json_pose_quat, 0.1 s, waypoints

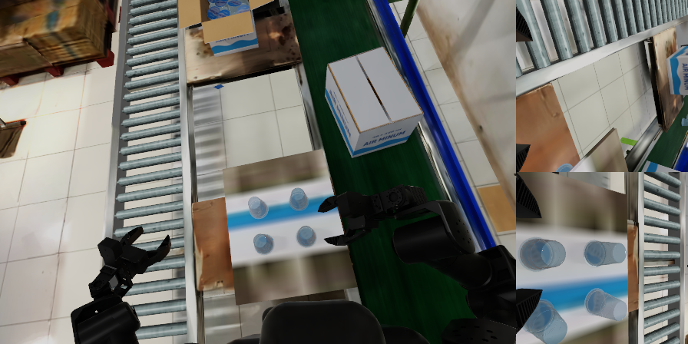R 307 -66 248, -3 70 -72, 100 3 0, 71. L 368 443 185, 76 -31 -56, -37 -93 1, 94. Camera 160 -2 1032, 38 12 -92, -9 -98 -16
{"right": {"position": [0.307, -0.066, 0.248], "rotation": [0.271, -0.644, -0.666, -0.261], "gripper": 0.071}, "left": {"position": [0.368, 0.443, 0.185], "rotation": [0.094, 0.868, -0.164, 0.458], "gripper": 0.094}}

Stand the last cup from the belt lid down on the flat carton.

{"done": true}
